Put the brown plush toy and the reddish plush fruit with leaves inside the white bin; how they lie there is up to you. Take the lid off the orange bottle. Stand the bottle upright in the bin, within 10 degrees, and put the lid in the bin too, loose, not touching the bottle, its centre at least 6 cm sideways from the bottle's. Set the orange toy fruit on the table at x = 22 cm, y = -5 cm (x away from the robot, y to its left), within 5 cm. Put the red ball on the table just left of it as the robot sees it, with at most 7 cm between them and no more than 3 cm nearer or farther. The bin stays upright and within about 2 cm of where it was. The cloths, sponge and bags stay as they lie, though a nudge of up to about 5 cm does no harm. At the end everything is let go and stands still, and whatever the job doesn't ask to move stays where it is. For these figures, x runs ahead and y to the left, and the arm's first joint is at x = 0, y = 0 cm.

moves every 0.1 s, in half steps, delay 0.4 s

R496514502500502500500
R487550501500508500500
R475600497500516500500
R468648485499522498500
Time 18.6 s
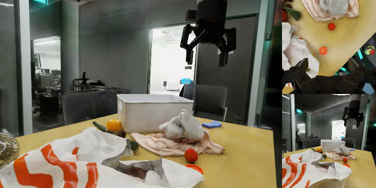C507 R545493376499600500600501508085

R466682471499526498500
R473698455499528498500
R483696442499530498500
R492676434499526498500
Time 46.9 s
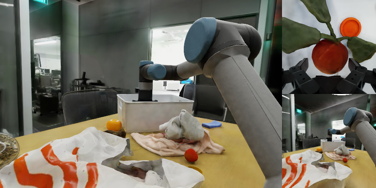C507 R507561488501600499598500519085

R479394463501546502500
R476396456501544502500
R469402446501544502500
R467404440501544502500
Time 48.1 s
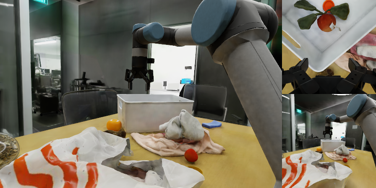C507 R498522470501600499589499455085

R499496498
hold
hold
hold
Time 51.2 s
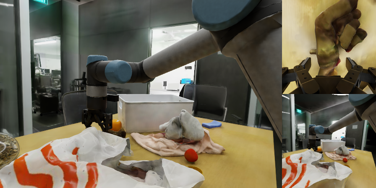C507 R459564419500600499585500448074

R502506499501500497460
R503504501500500500460
R501502502500500500460
R501502502500500500460
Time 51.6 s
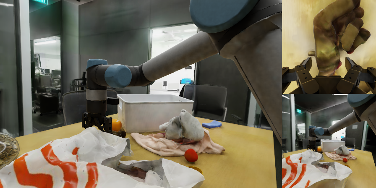C507 R459567419500600500585500448064

R500488500499500498460
R500472500
R506436509503508501490
R509410516506516504490
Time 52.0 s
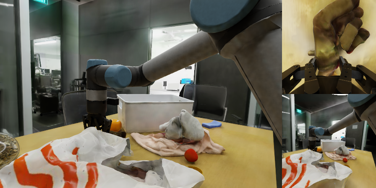C507 R459567419500600500585500447044

R521386535509526507490
R529380551509530507490
R541380568509532507490
R544386575509532507490
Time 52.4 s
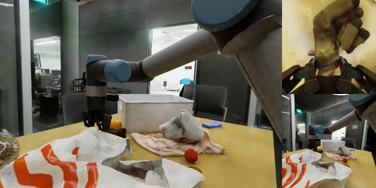C507 R460561419501600500584499445044

R549394584509532507490
R553396587509534507490
R556400589509534507490
R559404591512534508490
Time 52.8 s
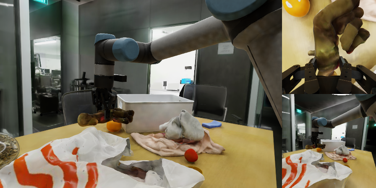C507 R464543426498600504574505433044

R559408592512532508490
R560410594511532506490
R561412596509532507490
R562416598509534507490
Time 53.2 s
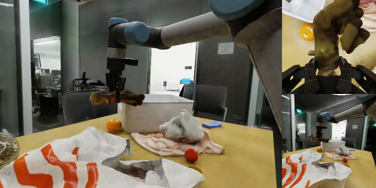C507 R474524443495599511557512419043

R557426591509534507490
R553434587509534507490
R535462553506520504490
R519484525503510501490
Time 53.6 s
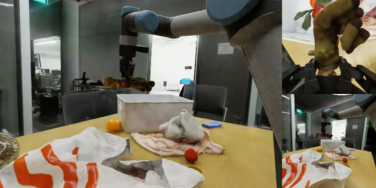C507 R484508460493598519539520410043

hold
hold
hold
hold
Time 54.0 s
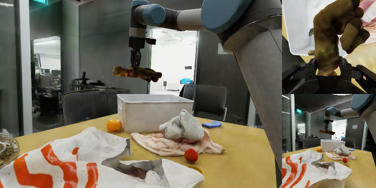C507 R491498472493597525522526406043

R513528536
R545600622
R597692717
R580656670
R610680673
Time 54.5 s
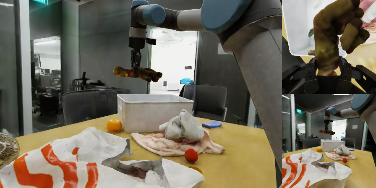C507 R492499473494597524522525406043

R623682659499498503490
R612662638
R570596575
R522532523
